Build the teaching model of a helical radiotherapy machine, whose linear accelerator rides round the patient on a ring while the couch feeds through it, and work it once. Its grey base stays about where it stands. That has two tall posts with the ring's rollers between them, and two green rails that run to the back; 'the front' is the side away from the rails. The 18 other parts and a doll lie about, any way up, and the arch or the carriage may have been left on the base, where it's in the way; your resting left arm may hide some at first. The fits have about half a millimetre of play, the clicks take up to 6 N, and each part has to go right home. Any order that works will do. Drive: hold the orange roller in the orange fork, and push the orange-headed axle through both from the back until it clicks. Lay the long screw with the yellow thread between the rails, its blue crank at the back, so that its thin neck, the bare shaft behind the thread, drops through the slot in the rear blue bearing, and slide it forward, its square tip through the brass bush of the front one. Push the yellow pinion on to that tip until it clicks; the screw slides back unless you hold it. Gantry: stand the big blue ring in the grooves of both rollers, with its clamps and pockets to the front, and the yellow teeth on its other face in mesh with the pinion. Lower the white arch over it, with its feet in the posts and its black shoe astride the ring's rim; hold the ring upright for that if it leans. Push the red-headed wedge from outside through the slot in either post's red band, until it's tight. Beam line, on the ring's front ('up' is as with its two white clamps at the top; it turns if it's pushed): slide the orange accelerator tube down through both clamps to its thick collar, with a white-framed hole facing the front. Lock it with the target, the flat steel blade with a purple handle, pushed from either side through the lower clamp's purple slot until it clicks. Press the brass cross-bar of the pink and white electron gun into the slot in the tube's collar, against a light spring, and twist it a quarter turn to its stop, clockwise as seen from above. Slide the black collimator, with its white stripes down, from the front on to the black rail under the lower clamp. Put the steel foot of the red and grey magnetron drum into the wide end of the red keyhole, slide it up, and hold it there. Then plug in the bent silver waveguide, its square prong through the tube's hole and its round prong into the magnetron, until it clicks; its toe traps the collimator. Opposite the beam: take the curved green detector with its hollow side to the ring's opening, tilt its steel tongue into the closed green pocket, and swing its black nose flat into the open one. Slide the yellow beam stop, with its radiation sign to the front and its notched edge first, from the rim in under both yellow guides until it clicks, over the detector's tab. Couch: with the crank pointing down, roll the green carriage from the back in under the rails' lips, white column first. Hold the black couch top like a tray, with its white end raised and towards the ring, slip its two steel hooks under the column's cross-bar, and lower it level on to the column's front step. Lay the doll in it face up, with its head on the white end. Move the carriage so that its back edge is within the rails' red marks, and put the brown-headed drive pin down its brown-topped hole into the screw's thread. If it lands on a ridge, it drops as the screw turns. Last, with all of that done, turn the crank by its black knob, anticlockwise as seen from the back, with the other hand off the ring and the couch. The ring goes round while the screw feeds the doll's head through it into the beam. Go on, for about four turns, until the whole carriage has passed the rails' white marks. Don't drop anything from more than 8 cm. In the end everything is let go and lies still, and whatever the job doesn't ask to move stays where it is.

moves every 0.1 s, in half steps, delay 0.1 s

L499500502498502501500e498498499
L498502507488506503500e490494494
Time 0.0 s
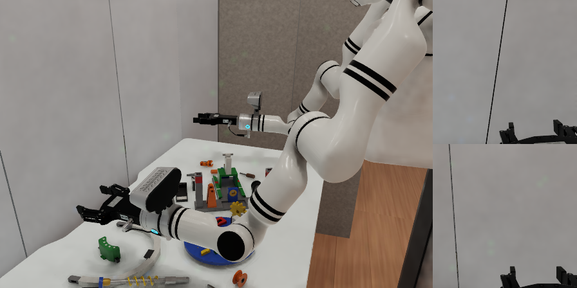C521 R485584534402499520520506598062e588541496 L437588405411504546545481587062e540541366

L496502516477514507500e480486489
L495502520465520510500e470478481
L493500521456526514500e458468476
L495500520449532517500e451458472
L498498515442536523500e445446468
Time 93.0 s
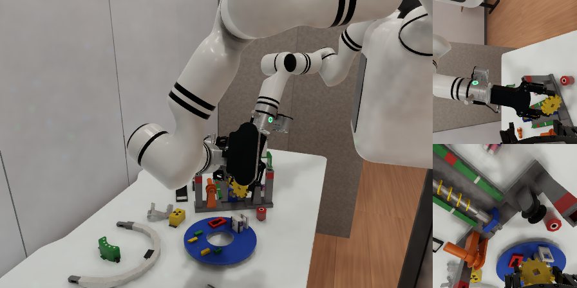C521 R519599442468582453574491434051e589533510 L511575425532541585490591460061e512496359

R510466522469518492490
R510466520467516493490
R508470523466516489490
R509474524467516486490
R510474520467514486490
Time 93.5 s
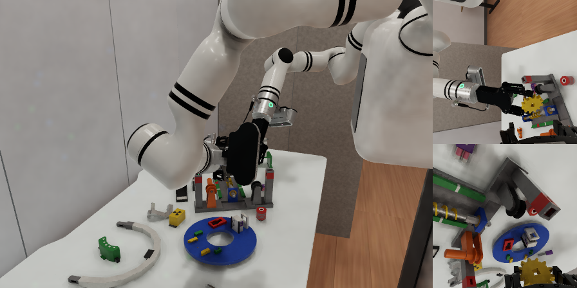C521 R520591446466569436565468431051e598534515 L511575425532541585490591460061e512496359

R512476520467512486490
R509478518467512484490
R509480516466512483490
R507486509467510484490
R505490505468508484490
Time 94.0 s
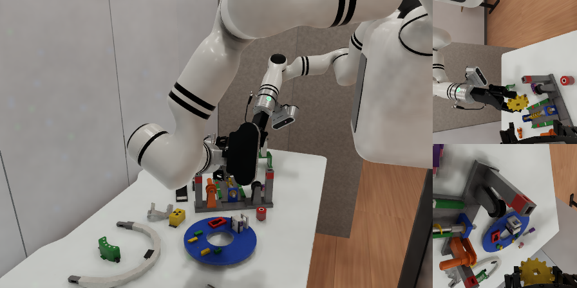C521 R522584450466551421552440439051e602535515 L511575425532541585490591460061e512496359

R501500498473506485490
R498506492476504488490
R496510487486502494490
R497510488
R497510488
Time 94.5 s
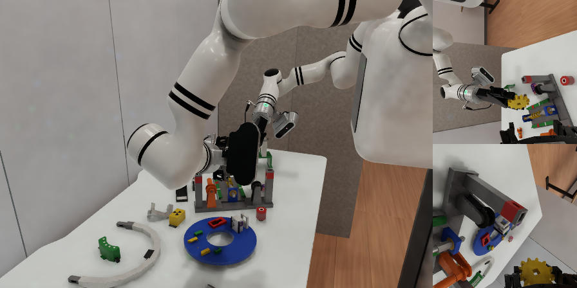C521 R523585449468540414544427449051e599537512 L511575425532541585490591460061e512496359

R496512493
R498508494
hold
hold
hold
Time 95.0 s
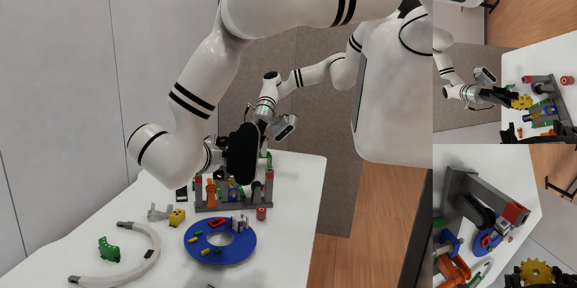C521 R522587448467540414544426449051e598537511 L511575425532541585490591460061e512496359

L503498512
L508494523
L514508542
L514524550
L516524541
L516520533
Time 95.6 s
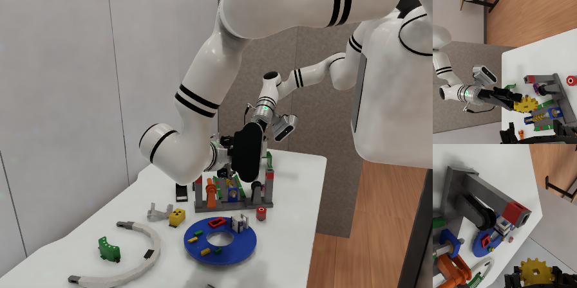C521 R522587448467540414544427449051e598537511 L514578432532541585490591459061e512497363

L511518532
L511516530
L507510519
L504506515
L504506515
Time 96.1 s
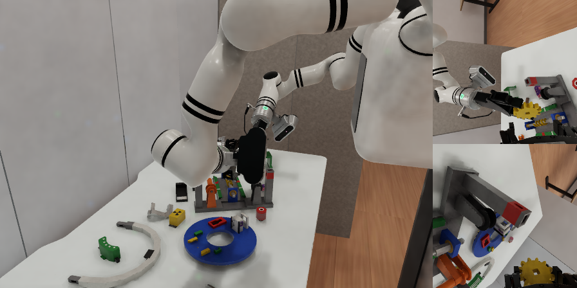C521 R522587448467540414544427449051e598537511 L516582438532541585490591459061e512500366

L505506517
L503504512
L503504512
L502504514
L502506516
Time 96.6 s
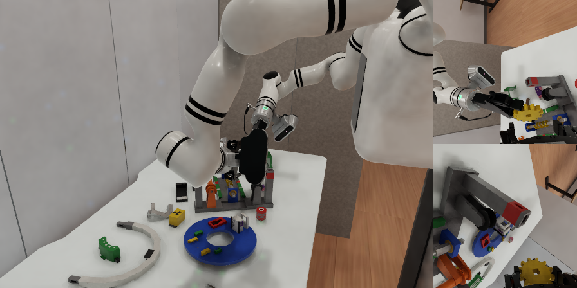C521 R522587448467540414544427449051e598537511 L517583441532541585490591459061e513501368

L501504512
L502502506
L499498504
L499498502
L499498502
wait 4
L504508513498500501500
L508514523
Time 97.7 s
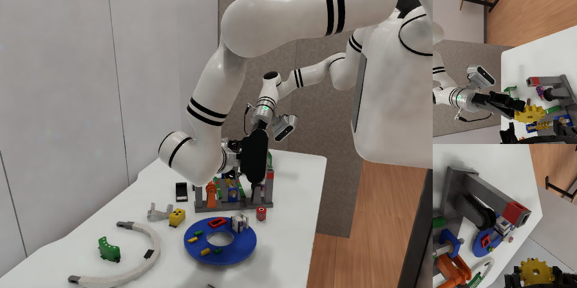C521 R522587448467540414544427449051e598537511 L518584443532542585490591459061e513502369

L514514527498502501500
L512512521
L509508518
L508508514
L508508512
